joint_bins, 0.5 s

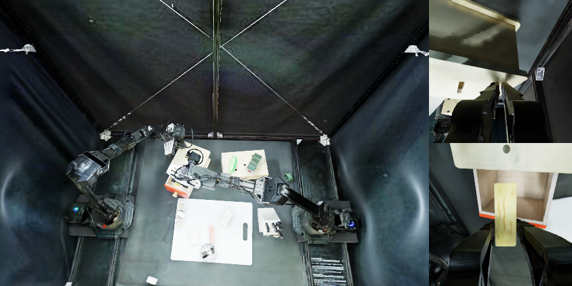R joints -12 47 -53 -3 75 100, 135 155 146, 12 33 -93, -34 -87 -36, 25. L joints 60 9 21 -52 45 90, 322 144 120, 2 -68 -73, 100 3 0, 0. Camera -206 -7 1256, 44 1 -90, 2 -100 1

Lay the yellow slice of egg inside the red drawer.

119 135 132 131 117 120 49 128 128 128 128 128 128 0
